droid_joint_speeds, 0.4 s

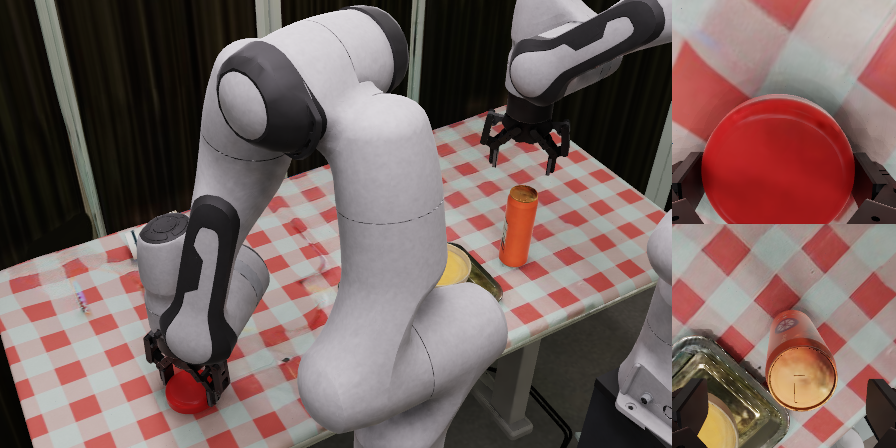R joints 14 -22 -12 -155 -7 133 9, 381 -233 206, -2 -1 -100, -72 -70 2, 85. L joints 3 14 17 -157 -24 170 54, 346 410 14, 1 0 -100, -83 -55 -1, 77. Camera -538 626 1059, 69 -37 -63, -47 -88 0

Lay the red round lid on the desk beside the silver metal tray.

[0.00, -0.04, 0.01, 0.04, 0.00, -0.08, 0.00, 0.01, -0.49, -0.54, 0.56, -0.16, 0.90, -0.33, -0.82, 0.57]
